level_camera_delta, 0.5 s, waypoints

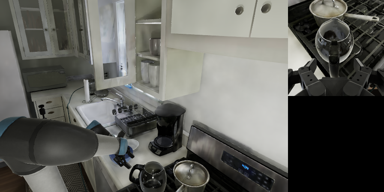R -72 683 795, 70 71 -11, -14 -1 -99, 78. Camera 882, 0 35 94, 100 0 0

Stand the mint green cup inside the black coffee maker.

R460462511501500500507
